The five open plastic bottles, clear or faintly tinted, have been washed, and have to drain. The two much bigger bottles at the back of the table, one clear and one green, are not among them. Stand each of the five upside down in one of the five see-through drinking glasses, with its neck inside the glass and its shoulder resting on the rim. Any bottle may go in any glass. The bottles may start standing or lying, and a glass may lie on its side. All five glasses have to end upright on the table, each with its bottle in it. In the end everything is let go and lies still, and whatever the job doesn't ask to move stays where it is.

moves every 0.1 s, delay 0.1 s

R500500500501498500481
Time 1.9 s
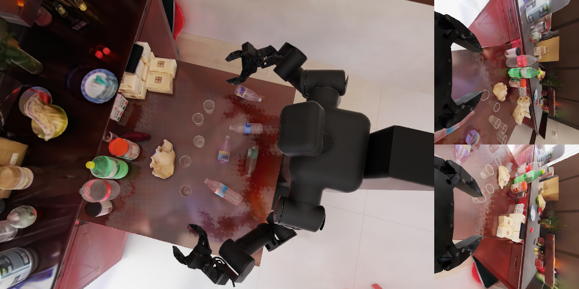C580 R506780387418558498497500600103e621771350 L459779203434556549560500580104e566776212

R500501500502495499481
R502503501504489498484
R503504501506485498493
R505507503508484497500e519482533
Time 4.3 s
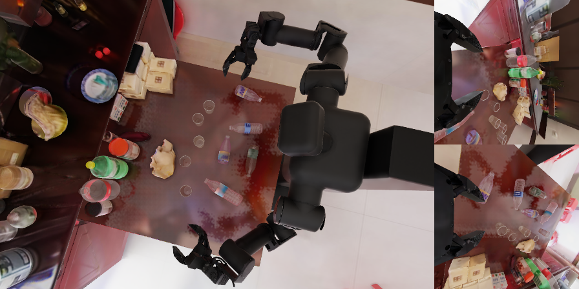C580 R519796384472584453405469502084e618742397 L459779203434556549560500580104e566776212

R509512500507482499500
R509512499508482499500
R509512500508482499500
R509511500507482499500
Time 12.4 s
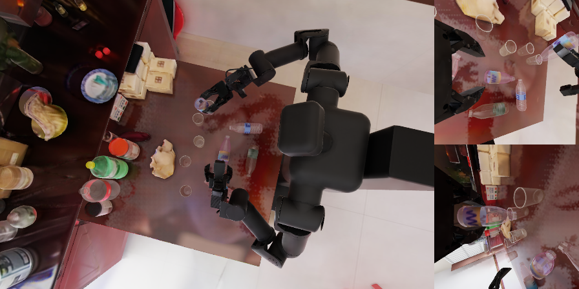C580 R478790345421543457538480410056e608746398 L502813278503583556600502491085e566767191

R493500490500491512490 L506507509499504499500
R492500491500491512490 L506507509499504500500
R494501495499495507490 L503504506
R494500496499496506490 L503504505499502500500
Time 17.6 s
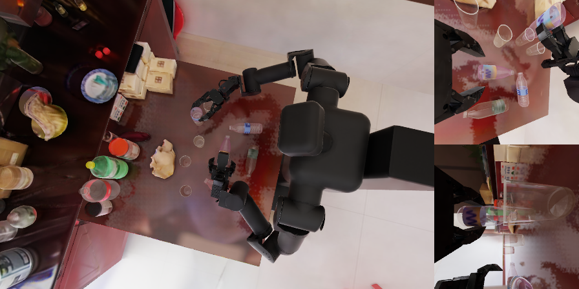C580 R471802337424514436564500424065e600761384 L507819285510585552598500482085e562769194

R501498502499500501512 L501509507
R503497504 L502513509
R506498505 L502515510
R511496509 L503516511
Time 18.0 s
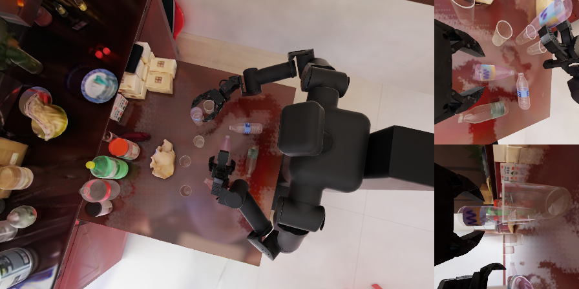C580 R472802338424514436564500423084e601761385 L508824288509585552598500482085e562770196

R515494513500500499500 L503516511
R515496510499501496500 L502514510
R513498505497502493500 L502512508
R512500500495503490500 L501511508
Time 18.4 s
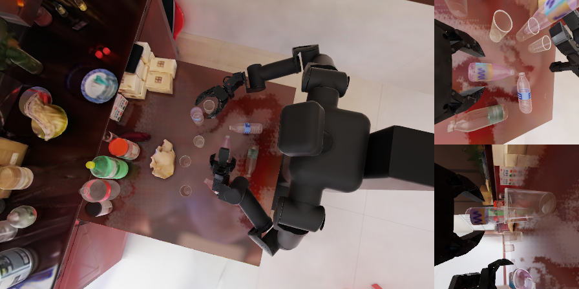C580 R477801341424516437563496423084e605757388 L509830292510585552598500482085e563771199

R512501499495503488500 L501511507
R512501497495503488500 L501509507
R512501497495504488500 L501508506
R513501497495504487500 L501505505500501500460
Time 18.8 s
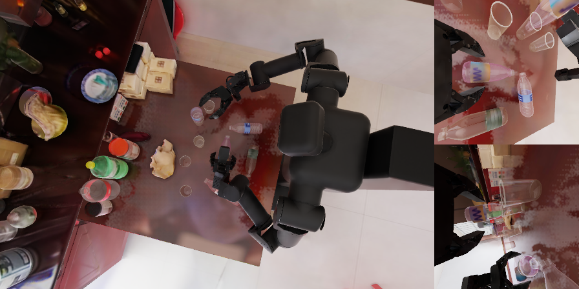C580 R481802341424525439557479420084e609753392 L509834294510585552598500482085e563772202

R513500496494504486500 L501503503500501500460
R513500497494505487500 L500501502500501500460
R513500496495505487500 L500501501500500500460
R514501496495504487500 L500500500500500500460
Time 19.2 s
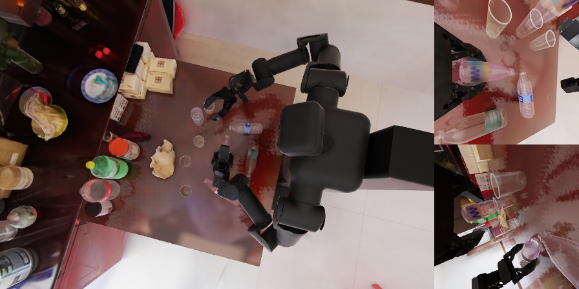C580 R487804339426535442545461419084e611749395 L509836295510585552598500481056e562773203

R512499496495504488500 L500499500500500500460
R512500497496505487500 L500495500500500500460
R513500496495505487500 L500491500
R514499495495506486500 L497486499500504504490
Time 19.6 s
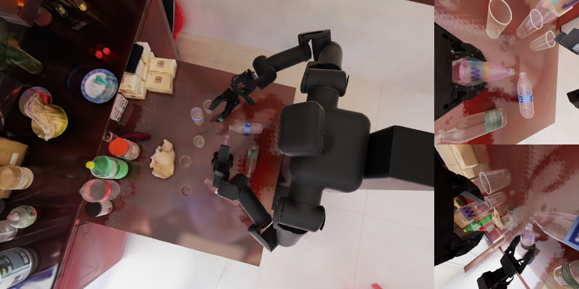C580 R492805338430545444530448420084e612746397 L509835295510585552598499482056e562773202

R516501495494507484500 L494483497498508508490
R517499493494507484500 L491482495497511512490
R517501494495507484500 L489482496497513514490
R517500493494507485500 L488483494496514515490
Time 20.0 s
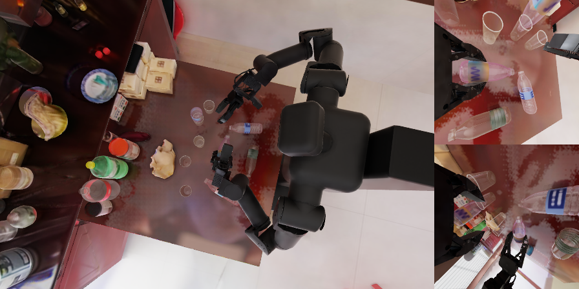C580 R499806335437557447507436423084e613744398 L507829294505587548595511470056e559771199

R516500494494507485500 L488483495495514515490
R516501493495508484500 L488483495495514514490
R516501493495508485500 L488482496496514514490
R516500491494508486500e502497501 L487481496496513515490
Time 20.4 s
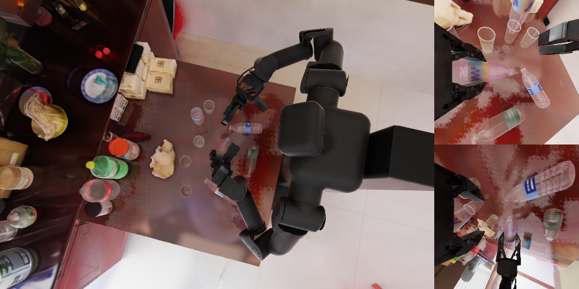C580 R507807332446567449482432429084e613744398 L502822292496591542583527452056e552768194

R517501492494508485500e502497501 L488481496496513515490
R518502491495508485500 L488482497496514514490
R517502491495508486500 L487482496495514514490
R518502489494508486500 L486481496495514515490
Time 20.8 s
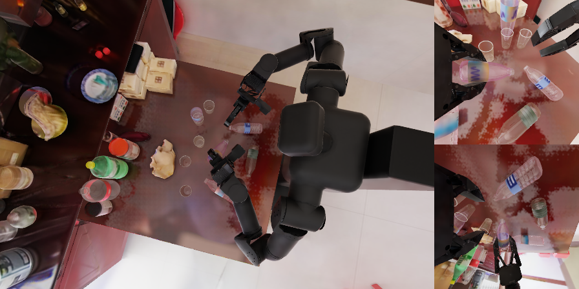C580 R513808330455574449460433438084e614744397 L497815291484591539566539435056e547764190

R517503490494509486500 L486481497496513515490
R518503490494509486500 L485482497496513515490
R518502489494508486500 L486482497496514514490
R517502489495509487500 L485482497496514514490
